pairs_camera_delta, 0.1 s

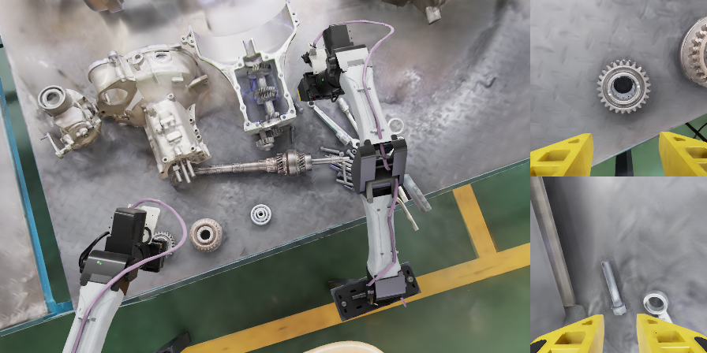R 113 -214 1198, -39 16 91, 89 -18 42, 21. L -264 161 1040, 3 -1 100, 99 15 -3, 42. Camera 1187, 0 -21 -98

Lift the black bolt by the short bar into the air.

R: position x=-9 y=+3 z=+7 rotation rx=-1.4 ry=-0.8 rz=+0.6 grip=-1 | L: position x=+0 y=+0 z=+0 rotation rx=-0.1 ry=+0.0 rz=+0.0 grip=-1
